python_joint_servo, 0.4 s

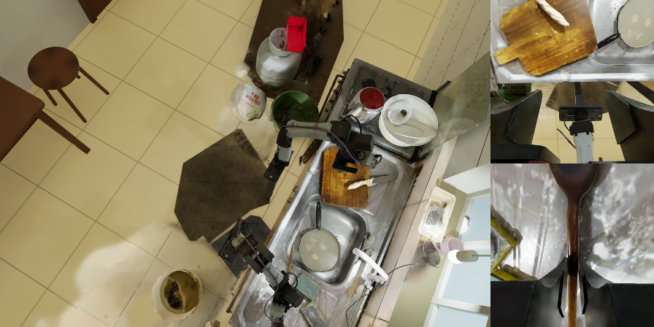R joints -15 104 45 -2 22 56, 338 -360 16, 33 -48 -81, -94 -28 -21, 14. L joints 11 85 111 -88 5 9, 270 271 355, 48 0 -88, 1 -100 0, 87. Camera 111 -330 1638, -16 28 -95, 87 49 0
right.servo_j([-0.266, 1.815, 0.784, -0.039, 0.390, 0.984])
right.gripper.move(0.014)
left.servo_j([0.187, 1.478, 1.937, -1.536, 0.088, 0.155])
left.gripper.move(0.087)

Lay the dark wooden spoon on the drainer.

right.servo_j([-0.271, 1.797, 0.776, -0.042, 0.399, 0.977])
right.gripper.move(0.000)
